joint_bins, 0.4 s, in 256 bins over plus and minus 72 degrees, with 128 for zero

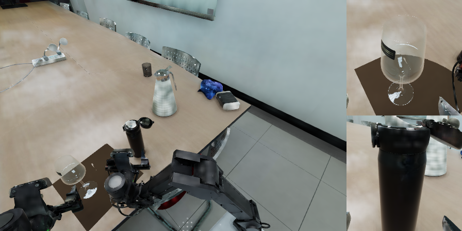R joints 44 128 71 55 82 2, 452 -105 128, 79 -61 -4, -61 -79 1, 87. L joints -21 78 53 -1 -1 0, 400 149 206, 84 -32 -45, -36 -93 1, 87. Camera 43 -5 696, 57 -45 -69, -62 -78 0

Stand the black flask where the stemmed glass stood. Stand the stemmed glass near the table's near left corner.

115 129 128 132 109 124 255 126 153 144 137 128 128 255
